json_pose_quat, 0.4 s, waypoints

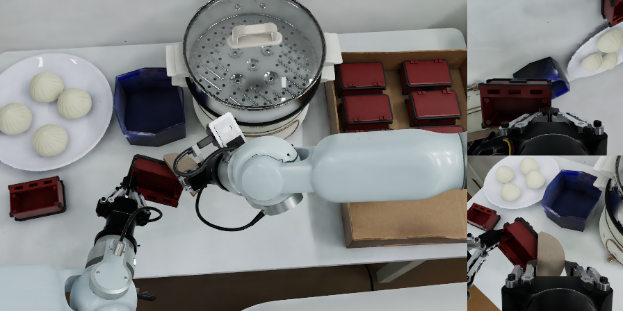R 447 72 189, 35 42 -84, 53 -83 -19, 45. L 455 184 180, 88 -6 -48, 23 92 31, 3. Camera 91 18 1094, 39 -3 -92, -8 -100 0
{"right": {"position": [0.447, 0.072, 0.189], "rotation": [0.163, -0.927, -0.245, -0.231], "gripper": 0.045}, "left": {"position": [0.455, 0.184, 0.180], "rotation": [0.506, 0.179, 0.841, 0.074], "gripper": 0.003}}

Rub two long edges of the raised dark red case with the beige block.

{"right": {"position": [0.457, 0.127, 0.207], "rotation": [0.166, -0.926, -0.250, -0.230], "gripper": 0.000}, "left": {"position": [0.454, 0.181, 0.181], "rotation": [0.506, 0.181, 0.840, 0.070], "gripper": 0.000}}
